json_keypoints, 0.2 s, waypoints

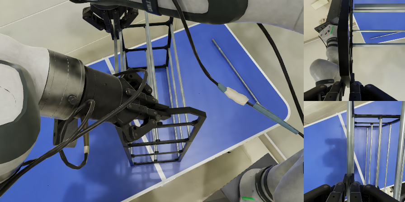R 550 -106 415, -2 0 -100, -46 -89 0, 8. L 276 -64 494, -35 -67 -66, 88 -47 0, 12. Camera 143 47 918, 35 -23 -91, -55 -84 0
{"right": {"points": [552.1, -106.8, 534.8, 556.6, -94.0, 414.8, 543.6, -118.9, 414.9]}, "left": {"points": [318.4, 15.8, 573.1, 290.8, -71.8, 494.1, 262.1, -56.6, 494.0]}}

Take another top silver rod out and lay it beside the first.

{"right": {"points": [557.5, -112.8, 533.0, 561.7, -103.8, 413.0, 552.2, -121.7, 413.0]}, "left": {"points": [316.1, 15.6, 572.1, 281.4, -68.2, 493.0, 263.8, -58.7, 493.1]}}
